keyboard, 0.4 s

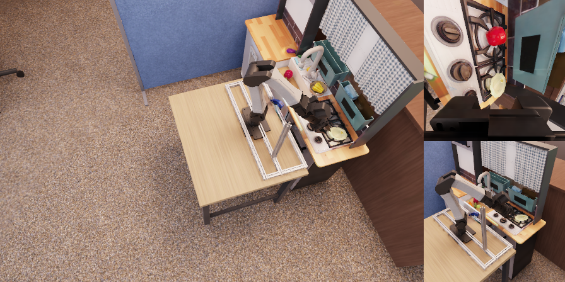R 564 1217 688, 70 70 12, 69 -71 11, 22. Camera 1454, 0 89 46, 100 0 0

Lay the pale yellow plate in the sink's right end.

> x1
